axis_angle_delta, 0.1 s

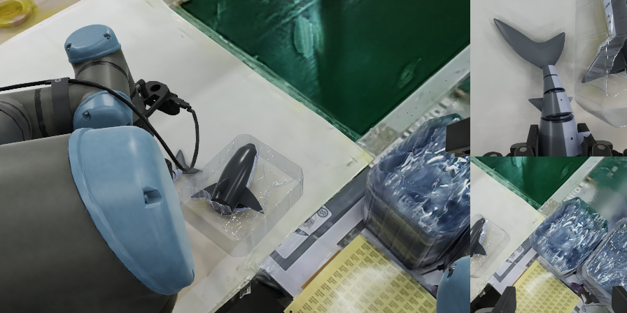R 376 -260 430, 47 0 -88, -1 -100 0, 87. L 524 183 55, -16 -23 -96, -54 -79 28, 40. Camera 23 -7 899, 56 5 -82, 9 -100 0

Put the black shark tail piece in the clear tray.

left position: 0.2 0.4 1.7; rotation: 0.12 -0.98 0.17 2.2; gripper: 0.0
